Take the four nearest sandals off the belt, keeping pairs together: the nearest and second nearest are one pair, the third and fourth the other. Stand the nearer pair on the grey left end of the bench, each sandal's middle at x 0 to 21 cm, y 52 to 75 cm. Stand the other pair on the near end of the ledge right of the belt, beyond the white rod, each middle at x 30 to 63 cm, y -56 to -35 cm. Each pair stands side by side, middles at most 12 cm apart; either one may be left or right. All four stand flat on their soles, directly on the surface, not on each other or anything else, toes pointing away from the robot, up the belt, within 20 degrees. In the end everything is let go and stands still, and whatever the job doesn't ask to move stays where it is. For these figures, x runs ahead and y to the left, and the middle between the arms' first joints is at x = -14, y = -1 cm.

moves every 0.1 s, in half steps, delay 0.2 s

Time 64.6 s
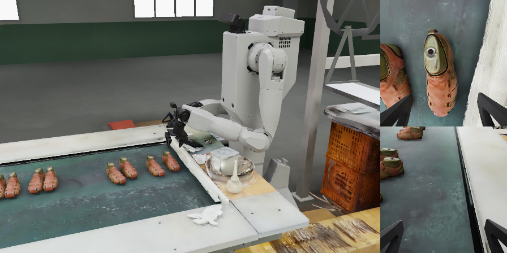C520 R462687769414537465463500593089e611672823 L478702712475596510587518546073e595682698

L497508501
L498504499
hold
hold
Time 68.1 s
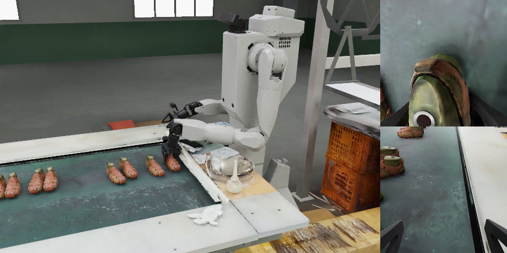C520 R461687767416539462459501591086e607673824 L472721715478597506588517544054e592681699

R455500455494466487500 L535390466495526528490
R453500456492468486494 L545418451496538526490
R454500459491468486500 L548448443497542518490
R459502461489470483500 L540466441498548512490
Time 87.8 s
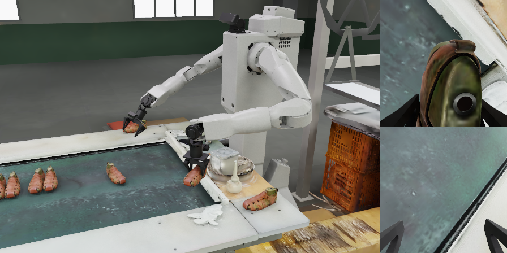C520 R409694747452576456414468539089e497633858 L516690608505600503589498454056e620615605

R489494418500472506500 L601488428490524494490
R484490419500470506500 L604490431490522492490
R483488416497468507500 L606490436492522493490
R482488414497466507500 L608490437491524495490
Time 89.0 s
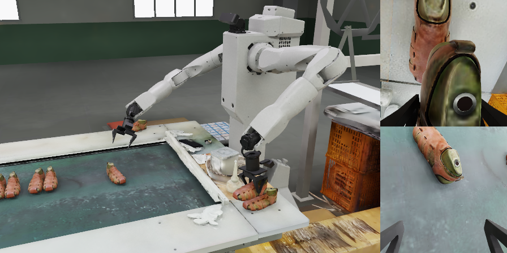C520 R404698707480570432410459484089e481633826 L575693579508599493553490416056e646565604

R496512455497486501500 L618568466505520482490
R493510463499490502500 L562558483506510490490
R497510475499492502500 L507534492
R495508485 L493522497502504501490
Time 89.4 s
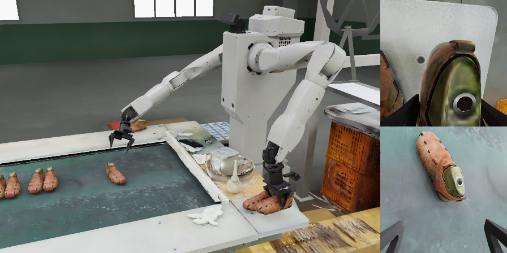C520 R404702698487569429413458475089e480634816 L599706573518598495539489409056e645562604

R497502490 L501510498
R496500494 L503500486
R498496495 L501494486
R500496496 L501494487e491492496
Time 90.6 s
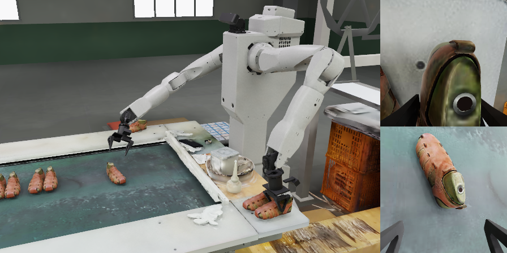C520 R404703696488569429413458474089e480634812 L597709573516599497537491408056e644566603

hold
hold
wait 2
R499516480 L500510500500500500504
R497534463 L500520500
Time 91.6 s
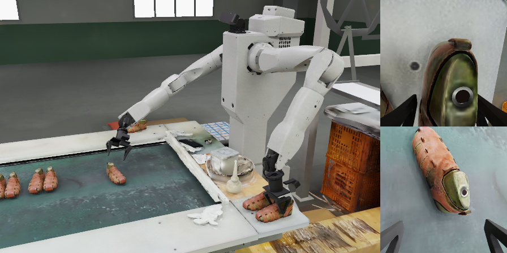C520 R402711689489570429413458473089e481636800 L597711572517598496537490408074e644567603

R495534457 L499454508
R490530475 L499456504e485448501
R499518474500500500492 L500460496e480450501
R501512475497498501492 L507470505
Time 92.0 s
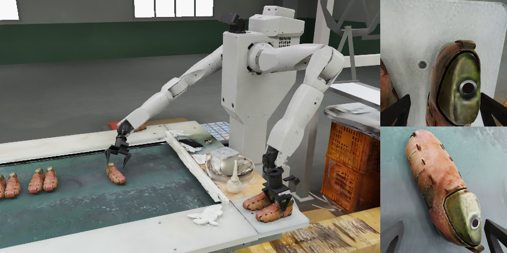C520 R401718682488570430413459473089e484638786 L596705573516599496537490408076e643562603

R499512480 L517476511
R499510485 L508480507
R499508487 L502482505
R500508489 L500484506e485474501
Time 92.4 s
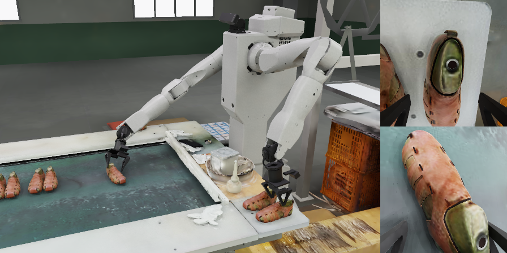C520 R402720679489569429414458473080e486638778 L596699572516599495537489408076e640555604

R502506488 L500486506e480474501
R502506490 L507488505
R500506489 L510490506
R499504491 L506492507
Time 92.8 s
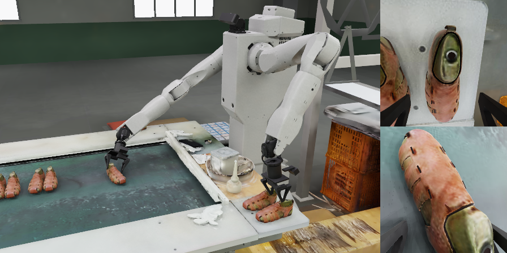C520 R401722677489569429414458473080e487637773 L595695572516599495537489408076e638550604

R502502490500500500460 L503498508
R500500496500500500460 L502502505e490494498
R508502497503498499460 L502504507e490496498
R511508494501500498460 L508504507
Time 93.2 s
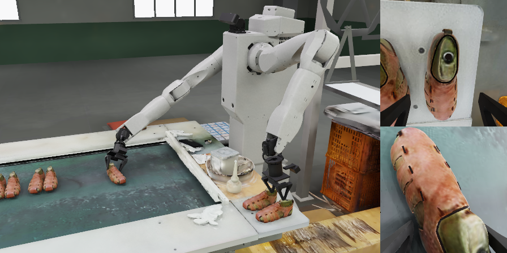C520 R399720677488569428414457473053e488637770 L596694572517599495537489408076e638548605

R511508494499500497460 L504504506
R511508494501500498460 L500502504
R511506494
R511506494
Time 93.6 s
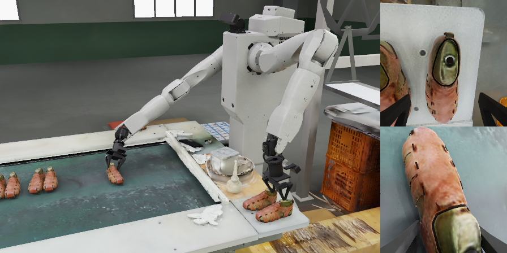C520 R399721677488569429414457473053e487636770 L596694573517598496537490408076e637548604

R510508495
R510508495
R508506495
R508506495
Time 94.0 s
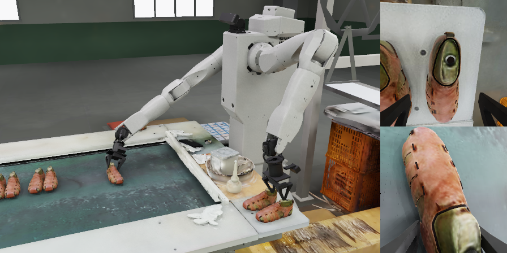C520 R399721677488569429413458473053e487636770 L596694573517599496537490408076e637548604

R510506495
R510506495
R510506495
R510506495
R508506495
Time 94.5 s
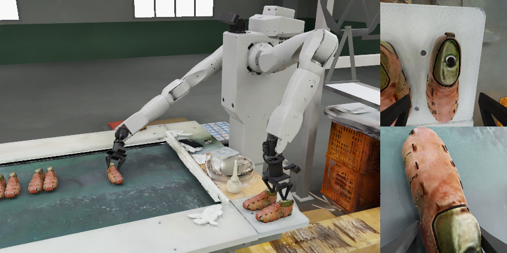C520 R399721677488570429413458474053e487636770 L596694573517599496537490408076e637548604

R503498497
R498490499500500500490
R498472499
R499456502
R497432507496502500490
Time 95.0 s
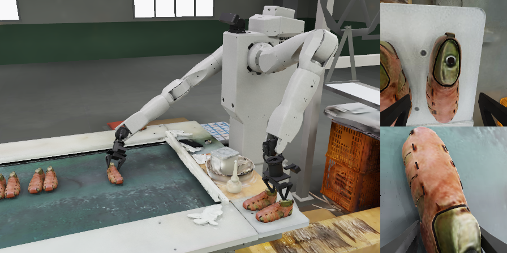C520 R401720676488571430413458472053e486636774 L596694573517599496537490408076e637548604

R481412521496508500490
R474398533493512502490
R478398541493516502490
R487406551492520499490
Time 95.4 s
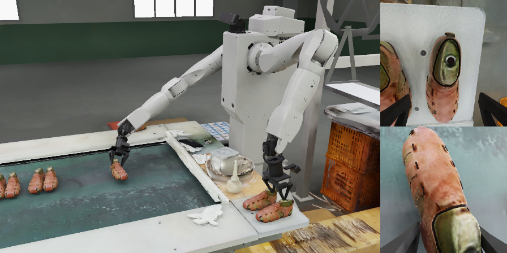C520 R405711678489571431412460474053e483636789 L596694573517598496537490408076e637548604

R493420562493524497490
R500444584495530496490
R503456598495536496490e525522619
R507470614494542493490e540530623
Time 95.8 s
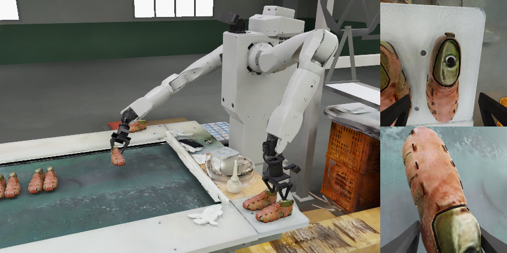C520 R405696687479569431408462490053e482636809 L596694573517599496537490408076e637548604

R514482624494544493490
R520496626497542492490
R515492622498540495490
R510486618497538497490
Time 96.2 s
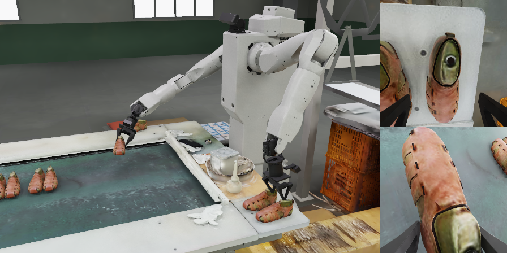C520 R409694709463569438407467519053e489641830 L596694573517599496537490408076e637548604

R510482613494534498490
R512488614494532498490
R513494616497532497490e562512578
R511496620499532497490e564508574
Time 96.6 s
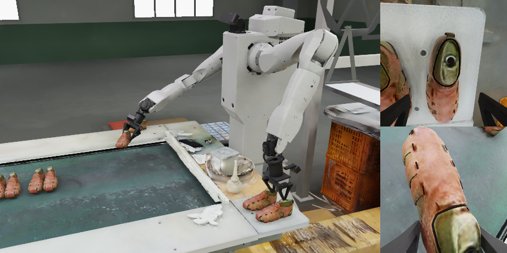C520 R412692730451569447414471542052e500644847 L596694573517599496537490408076e637548604

R511492622498534499490
R517490622498534499490
R515492626500536500490
R517492629501540498490
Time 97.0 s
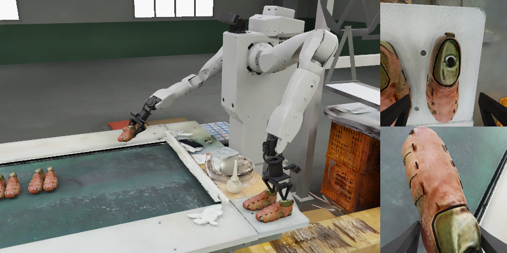C520 R415693751442570458425474561052e511646859 L596694573517599496537490408076e637548604

R517492627501542498490e555482564
R521496633501546498490e556482560
R521498635503546497490
R518516629506552496490
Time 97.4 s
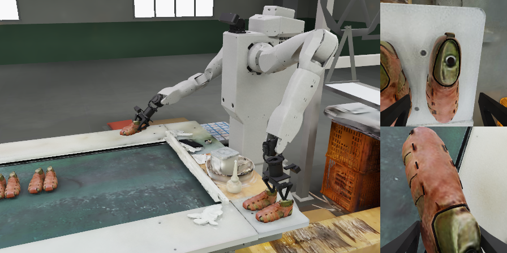C520 R419693774435572476444476579052e523646869 L596694573517599496537490408076e637548604

R524538625507556494490
R527562586505542491490e542526497
R521572545505528491490e520522486
R505544515501514496490
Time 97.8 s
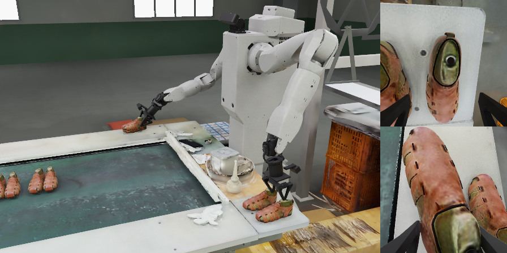C520 R422699798434575503474473593052e532648873 L596694573517599496537490408076e637548604

R482502508502508505490
R478486507502504507490
R481486510
R482484508
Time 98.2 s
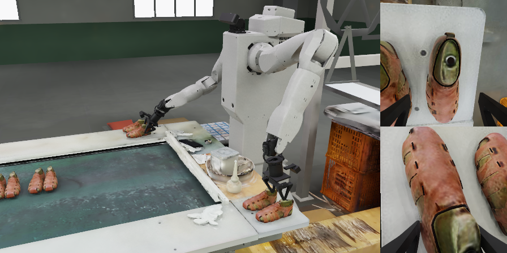C520 R426709798438578506477474594052e535652871 L596694573517599496537490408076e637548604

R484482509
R484482507
R484482507
R484482507
R485486505
R489488502
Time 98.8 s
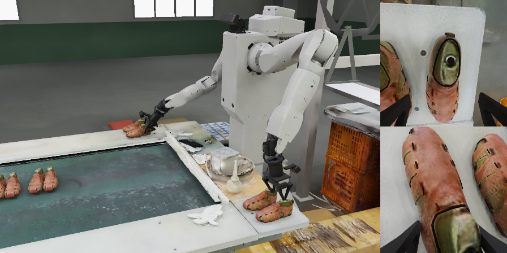C520 R425709799437577507478473594052e535652870 L596694573517599496537490408076e637548604

R494490500
R498494499
R498496499
hold
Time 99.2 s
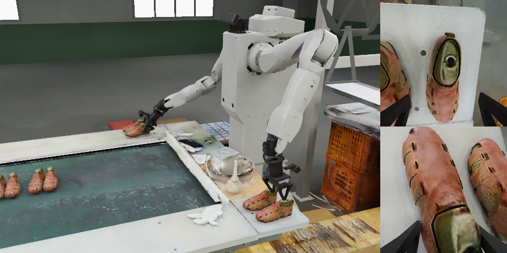C520 R424708799436577508479473594052e534652870 L596694573517599496537490408076e637548604

hold
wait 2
R500508500500500500504
R500518500
R503518499501500498521
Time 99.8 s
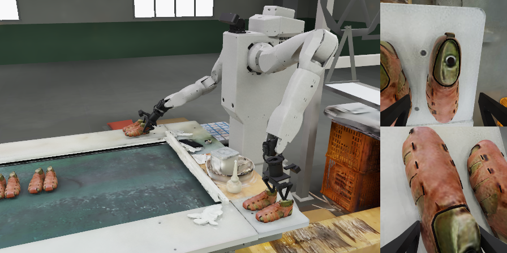C520 R423707799436576508479472594052e534652870 L596694573517599496537490408076e637548604

R503512497499500497521
R503506497499500497515
R510512497
R514516497
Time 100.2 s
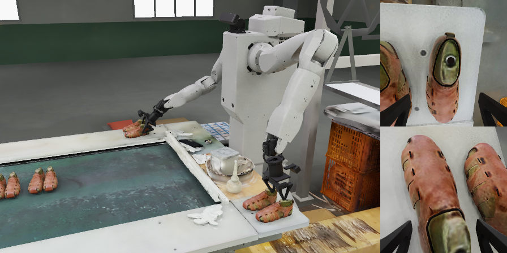C520 R421707800434575509480472594072e534652870 L596694573517599496537490408076e637548604

R514518497
R509514499
R511488498
R516462498
R519432496
R517416500
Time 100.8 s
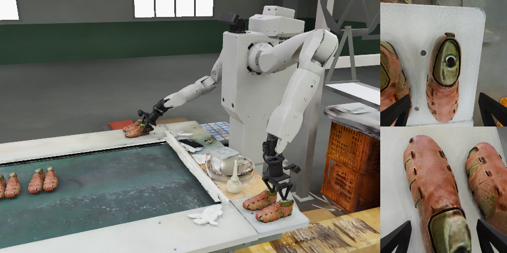C520 R423704798436576508479473594072e534651871 L596694573517599496537490408076e637548604

R516424502e491470529
R517440500e487466527
R510468502
R501488503
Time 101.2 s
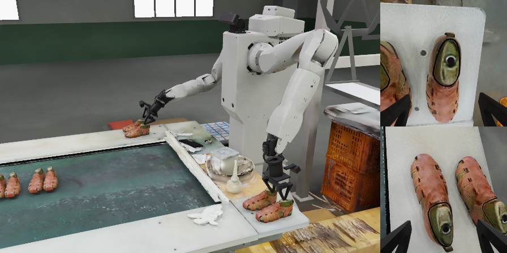C520 R427690798436576507479473594072e534648874 L596694573517599496537490408076e637548604

hold
hold
hold
hold
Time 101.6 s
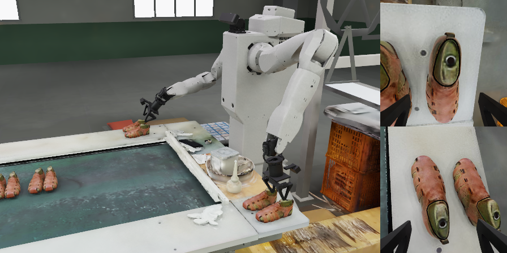C520 R427687798435576508479473594072e533646876 L596694573517599496537490408076e637548604

hold
hold
hold
hold
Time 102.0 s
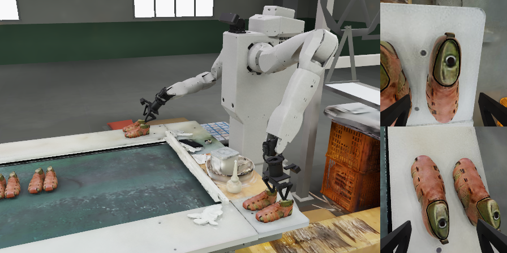C520 R427688798435576508479472594072e533646876 L596694573517599496537490408076e637548604

hold
hold
hold
hold
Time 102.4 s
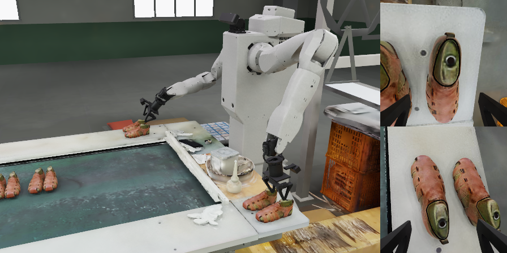C520 R427688798435576508479472594072e533646876 L596694573517599496537490408076e637548604

hold
hold
hold
hold
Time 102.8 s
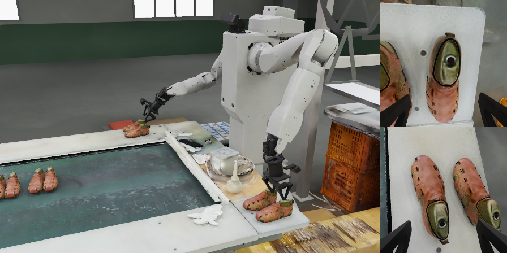C520 R427688798435576508479472594072e533646876 L596694573517599496537490408076e637548604

done
